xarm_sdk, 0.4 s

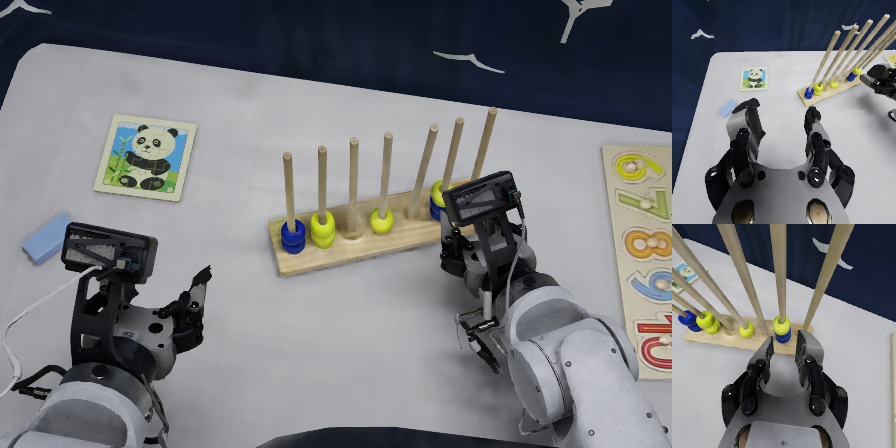R 580 -77 68, 80 42 -42, 46 -89 0, 31. L 428 206 202, 88 -7 -47, -8 -100 0, 58. Camera 151 18 988, 40 4 -92, 10 -99 0
right.set_servo_cartesian([579.7, -77.3, 68.0, -179.8, -65.2, 27.4])
right.set_gripper_position(220)
left.set_servo_cartesian([427.6, 205.7, 202.5, 179.6, -62.1, -4.3])
left.set_gripper_position(410)

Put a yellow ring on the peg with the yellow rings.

right.set_servo_cartesian([600.3, -63.5, 62.4, -179.8, -65.4, 27.8])
right.set_gripper_position(212)
left.set_servo_cartesian([427.6, 205.6, 202.6, 179.6, -62.1, -4.3])
left.set_gripper_position(409)
